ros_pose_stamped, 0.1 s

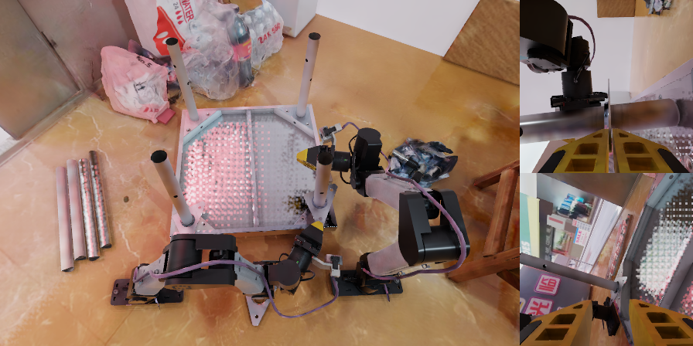R 311 -134 215, 21 97 -8, 36 -16 -92, 27. L 128 -169 152, 82 -57 6, 4 -4 -100, 2. Camera -145 4 900, 51 -2 -86, -4 -100 0
right_pose: {position: {x: 0.3113, y: -0.1337, z: 0.2153}, orientation: {x: -0.732, y: -0.067, z: -0.205, w: 0.646}}
right_gripper: {position: 0.0270}
left_pose: {position: {x: 0.1275, y: -0.1690, z: 0.1523}, orientation: {x: -0.322, y: 0.606, z: -0.647, w: 0.333}}
left_gripper: {position: 0.0019}

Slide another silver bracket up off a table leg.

right_pose: {position: {x: 0.3110, y: -0.1336, z: 0.2154}, orientation: {x: -0.732, y: -0.068, z: -0.205, w: 0.646}}
left_pose: {position: {x: 0.1237, y: -0.1570, z: 0.2276}, orientation: {x: -0.322, y: 0.572, z: -0.679, w: 0.327}}
left_gripper: {position: 0.0000}
